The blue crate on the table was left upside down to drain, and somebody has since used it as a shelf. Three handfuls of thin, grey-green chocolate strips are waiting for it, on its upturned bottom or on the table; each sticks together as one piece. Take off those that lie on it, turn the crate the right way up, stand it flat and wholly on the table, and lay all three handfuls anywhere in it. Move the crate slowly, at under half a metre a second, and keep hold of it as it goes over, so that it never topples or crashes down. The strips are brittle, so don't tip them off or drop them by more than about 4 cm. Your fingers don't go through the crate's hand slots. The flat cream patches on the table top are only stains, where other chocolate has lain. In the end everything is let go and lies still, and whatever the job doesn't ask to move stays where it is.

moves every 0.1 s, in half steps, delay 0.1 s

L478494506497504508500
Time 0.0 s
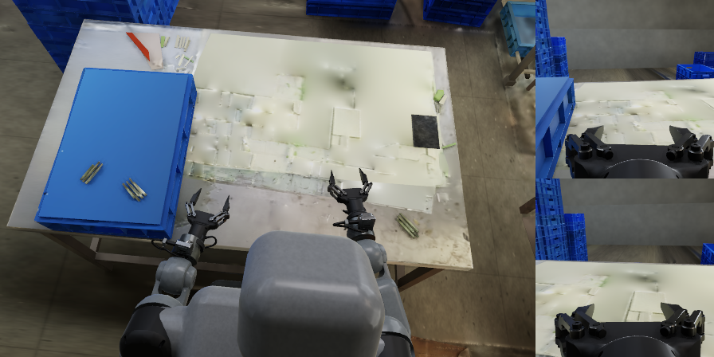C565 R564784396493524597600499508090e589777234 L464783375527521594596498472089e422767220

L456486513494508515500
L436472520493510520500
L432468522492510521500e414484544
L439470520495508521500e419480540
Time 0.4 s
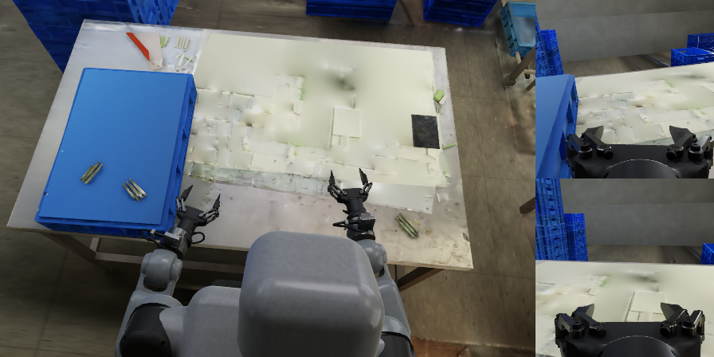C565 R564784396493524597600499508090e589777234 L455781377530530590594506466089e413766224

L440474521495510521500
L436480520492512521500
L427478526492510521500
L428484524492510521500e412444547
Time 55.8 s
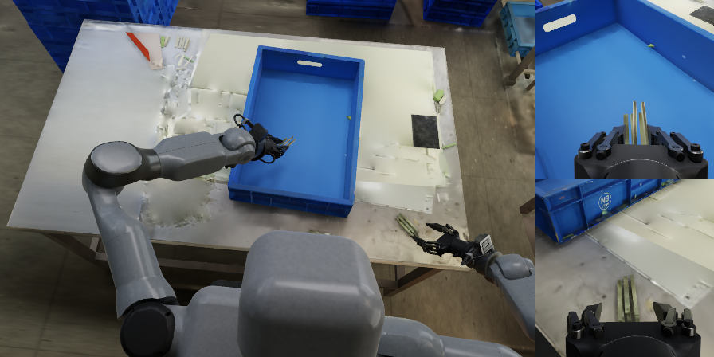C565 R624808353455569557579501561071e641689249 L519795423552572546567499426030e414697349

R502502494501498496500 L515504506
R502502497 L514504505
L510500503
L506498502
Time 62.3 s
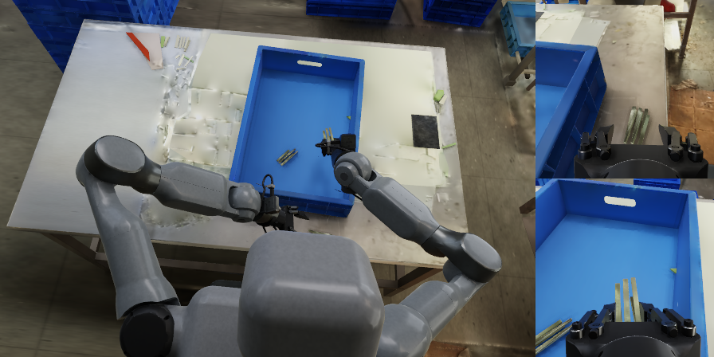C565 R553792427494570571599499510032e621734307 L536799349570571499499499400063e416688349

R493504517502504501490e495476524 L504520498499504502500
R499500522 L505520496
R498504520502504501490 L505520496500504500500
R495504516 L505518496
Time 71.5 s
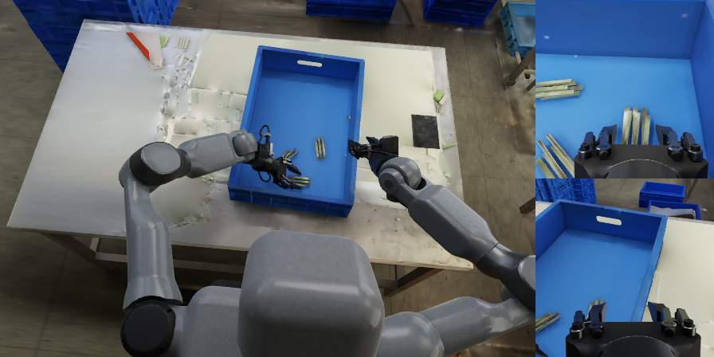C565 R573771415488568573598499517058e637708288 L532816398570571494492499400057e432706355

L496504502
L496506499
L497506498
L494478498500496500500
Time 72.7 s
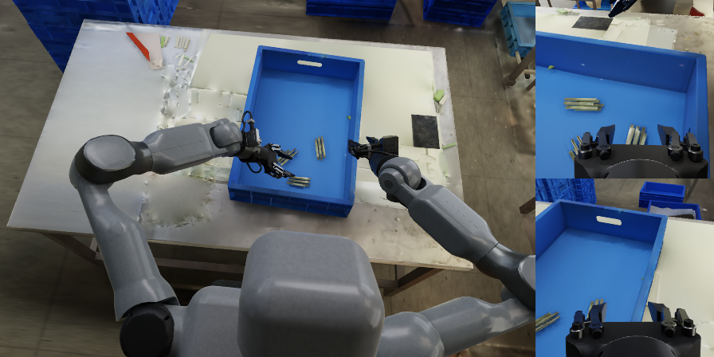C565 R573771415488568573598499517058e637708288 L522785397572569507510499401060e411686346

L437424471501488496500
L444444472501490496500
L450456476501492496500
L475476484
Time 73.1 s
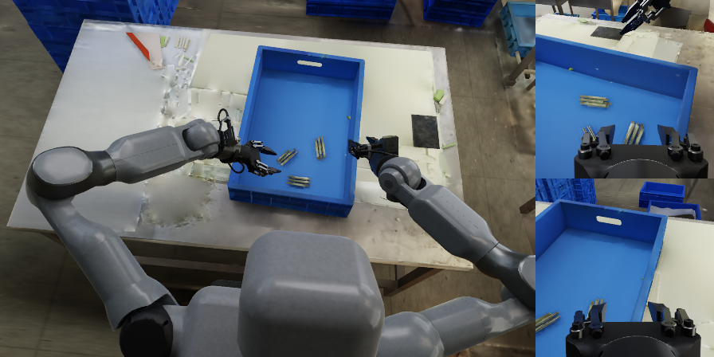C565 R573771415488568573598499517058e637708288 L510772393574566514519499402060e396679336

L492490494
L501500496
hold
hold
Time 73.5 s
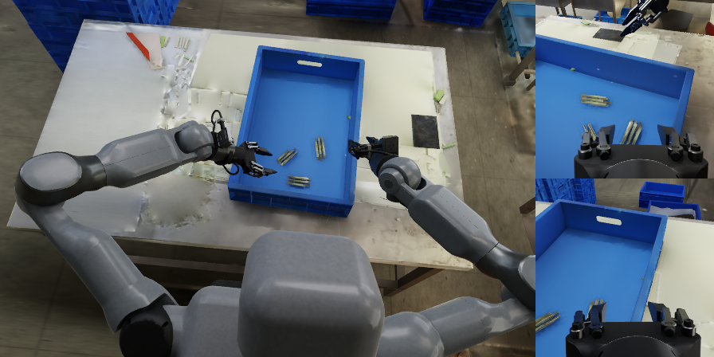C565 R573771415488568573598499517058e637708288 L508770392574566515520499402060e393679332

hold
hold
hold
hold
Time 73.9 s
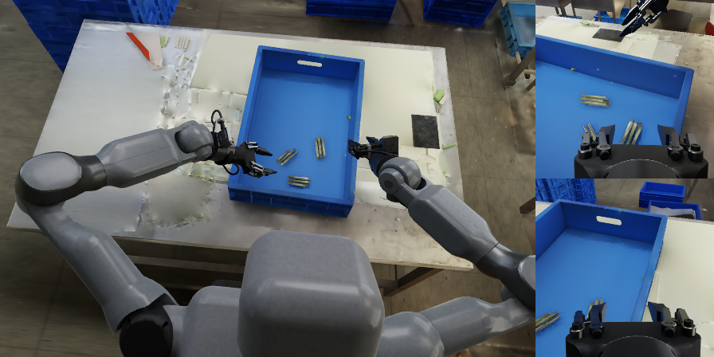C565 R573771415488568573598499517058e637708288 L508770392574566514520499402060e393679332

hold
hold
hold
hold
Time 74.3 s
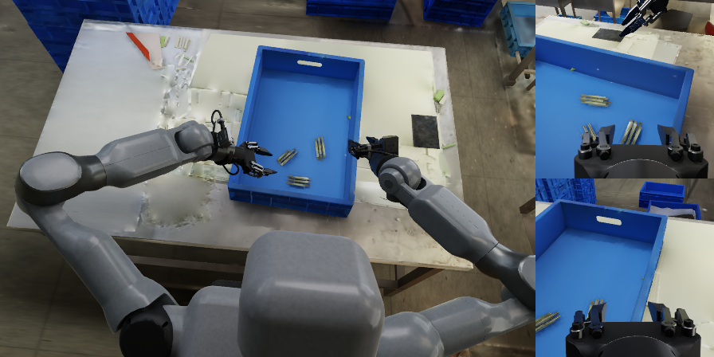C565 R573771415488568573598499517058e637708288 L508770392574566514520499402060e393679332

hold
hold
hold
hold
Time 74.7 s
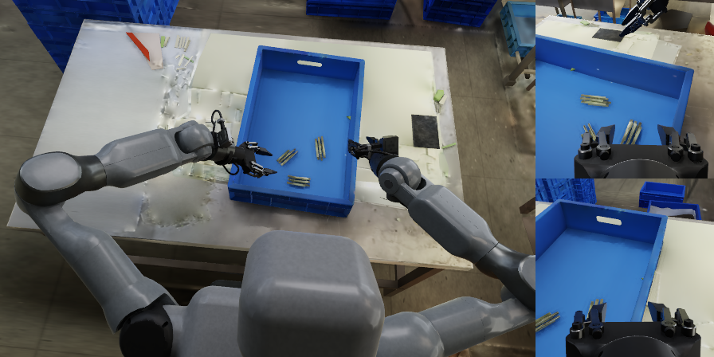C565 R573771415488568573598499517058e637708288 L508770392574566514520499402060e393679332

done
